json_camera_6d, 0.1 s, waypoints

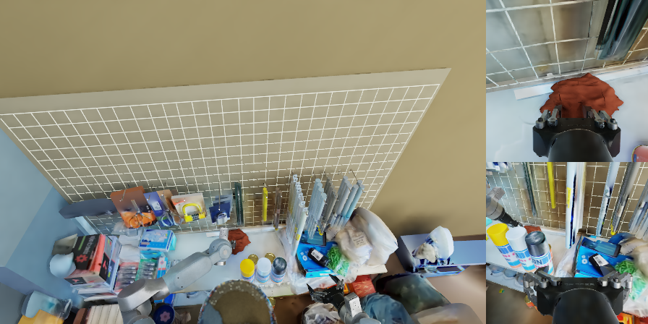R 310 486 1033, -27 -15 95, 93 -29 22, 104. L -76 430 1342, 7 20 98, 99 8 -8, 41. Camera 1283, -3 -70 -71
{"right": {"position": [0.310, 0.486, 1.033], "rotation": [-0.239, -0.947, -0.214, 0.932, -0.285, 0.225], "gripper": 0.104}, "left": {"position": [-0.076, 0.430, 1.342], "rotation": [0.094, -0.978, 0.189, 0.993, 0.079, -0.084], "gripper": 0.041}}

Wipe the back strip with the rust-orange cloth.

{"right": {"position": [0.310, 0.486, 1.033], "rotation": [-0.239, -0.947, -0.214, 0.932, -0.285, 0.225], "gripper": 0.104}, "left": {"position": [-0.032, 0.431, 1.341], "rotation": [0.177, -0.964, 0.200, 0.977, 0.148, -0.154], "gripper": 0.000}}
